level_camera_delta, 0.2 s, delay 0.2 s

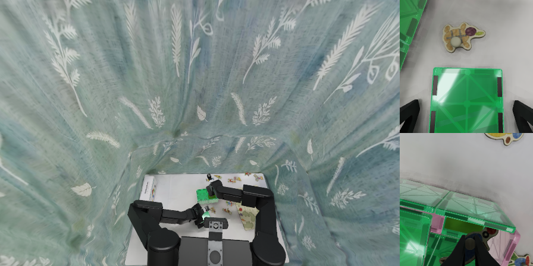R 100 1216 466, -6 99 14, 92 0 38, 9. L 29 1287 322, 51 83 21, 38 0 -92, 97. Camera 1300, 0 76 65, 100 0 0

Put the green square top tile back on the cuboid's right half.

R500527496499500500491 L506507497500501501469
